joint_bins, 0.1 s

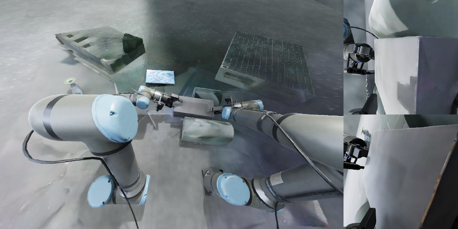R joints -103 -109 -124 -50 153 -32, 460 -298 132, 13 88 -45, 25 -47 -84, 88. L joints -91 -119 -108 -63 21 200, 525 -91 141, -16 -92 -36, 4 36 -93, 88. Camera 92 -11 775, 47 -2 -88, -1 -100 1

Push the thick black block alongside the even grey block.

127 128 130 124 128 125 255 127 128 127 134 128 123 254
